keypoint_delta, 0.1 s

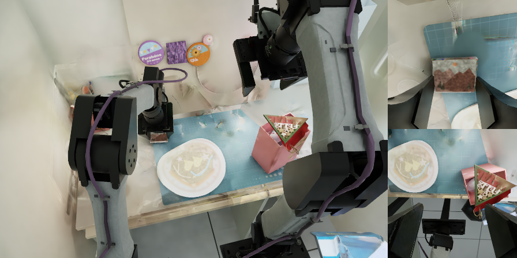R 155 400 436, -12 88 45, 97 1 24, 87. L -123 685 514, 0 94 35, 100 -2 6, 57. Camera 702, -1 79 62, 100 1 0

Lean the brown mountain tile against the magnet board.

L501487498456500501538498505
